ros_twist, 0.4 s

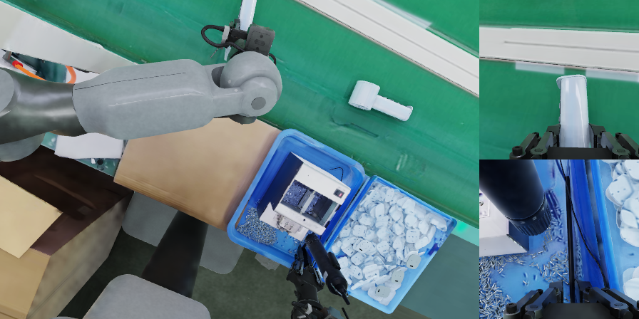R 170 -299 14, 36 4 -93, -11 -99 -9, 16. L 618 93 51, 52 26 -82, 23 -96 -16, 33. Camera 436 30 760, -15 -9 -98, 43 -90 1

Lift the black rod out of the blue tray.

right_twist: {linear: {x: 0.002, y: 0.005, z: 0.023}, angular: {x: 0.00, y: -0.01, z: 0.00}}
right_gripper: {position: 0.017}
left_twist: {linear: {x: -0.002, y: 0.001, z: -0.004}, angular: {x: 0.00, y: 0.00, z: 0.00}}
left_gripper: {position: 0.000}
